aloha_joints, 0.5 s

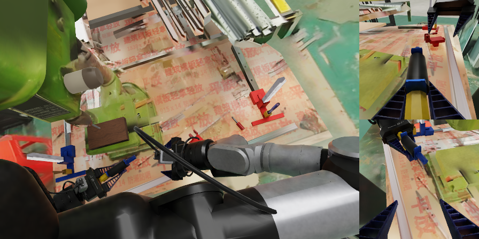R joints 9 -84 39 -134 82 -15 23, 175 -130 131, 22 77 -60, 96 -28 -2, 81. L joints 5 53 -42 -102 -33 -35 43, 201 54 96, 27 -94 -23, -96 -27 -3, 33. Camera 74 -247 843, 31 1 -95, -31 -94 -11
[0.095, 0.918, -0.734, -1.775, -0.580, -0.603, 0.751, 0.32, 0.150, -1.463, 0.684, -2.334, 1.436, -0.266, 0.395, 0.78]

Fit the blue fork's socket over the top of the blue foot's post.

[0.464, 0.895, -0.478, -2.021, -0.483, -0.371, 0.856, 0.00, 0.659, -1.329, 0.352, -2.320, 1.125, -0.154, 0.006, 0.79]
